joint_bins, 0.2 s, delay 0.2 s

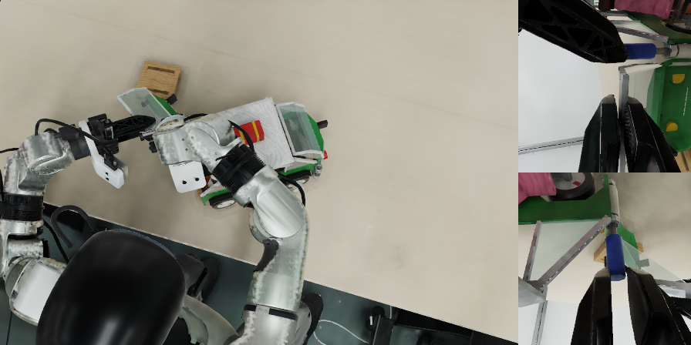R joints -103 -10 62 33 -48 -56 57, 312 120 138, 40 31 -86, -60 80 1, 13. L joints -11 41 24 0 23 -54 -48, 299 167 141, 69 -68 -25, -22 13 -97, 5. Camera 55 -128 928, 28 11 -95, 36 -93 0

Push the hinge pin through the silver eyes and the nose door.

131 129 129 127 125 130 127 0 128 128 128 128 128 128 128 0
